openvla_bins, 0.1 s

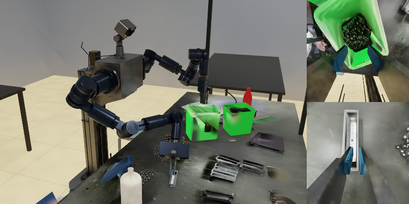R 101 376 1559, -11 96 -24, -98 -7 16, 12. L 318 -12 1926, 1 94 34, -28 32 -90, 41. Base. Camera 911, 0 -94 -34

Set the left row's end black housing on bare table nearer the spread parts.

128 128 128 128 128 128 49 128 128 128 128 128 128 111 128 128 128
